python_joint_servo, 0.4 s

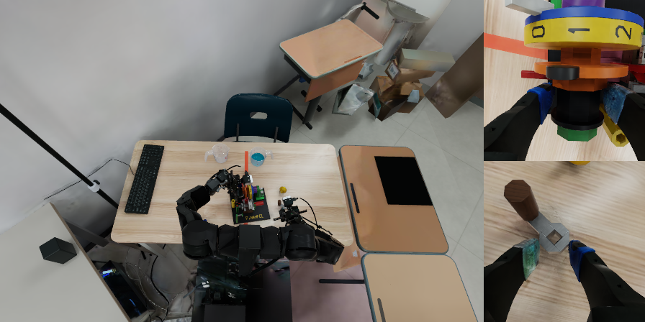R joints 4 45 -53 77 46 -16 -7, 268 -205 29, 65 9 -76, 27 -96 11, 26. L joints -50 -21 71 59 -40 -40 42, 330 26 92, 7 -42 -90, -98 -19 2, 44. Camera -172 31 1268, 50 0 -87, 3 -100 2
right.servo_j([0.067, 0.781, -0.918, 1.342, 0.802, -0.287, -0.116])
right.gripper.move(0.026)
left.servo_j([-0.864, -0.370, 1.242, 1.033, -0.702, -0.698, 0.728])
left.gripper.move(0.044)

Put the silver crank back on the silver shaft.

right.servo_j([0.103, 0.804, -0.808, 1.417, 1.051, -0.225, -0.285])
right.gripper.move(0.000)
left.gripper.move(0.000)
